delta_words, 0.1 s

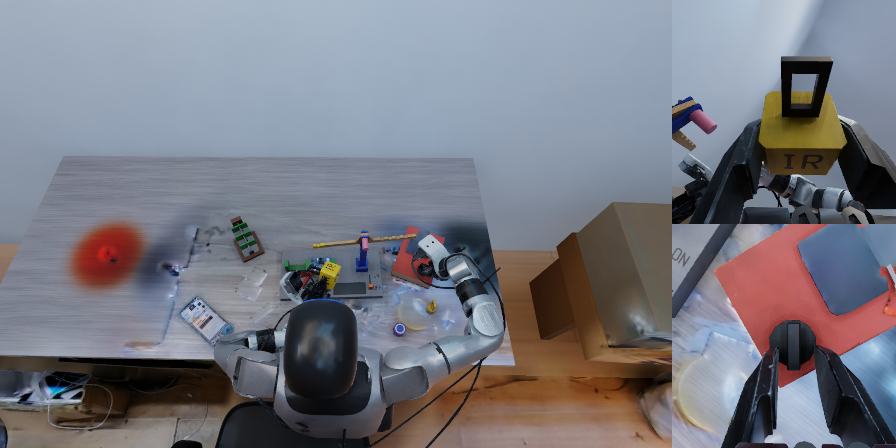R 239 985 412, -27 91 32, 79 2 61, 23. L -31 813 328, 45 -80 39, -30 -54 -78, 46. Camera 1049, -2 87 50, 100 2 0

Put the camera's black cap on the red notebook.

R left 4 up 3 away 2 tipaway 1 ccw 1 tipleft 1 open 1 L tipaway 0 close 44
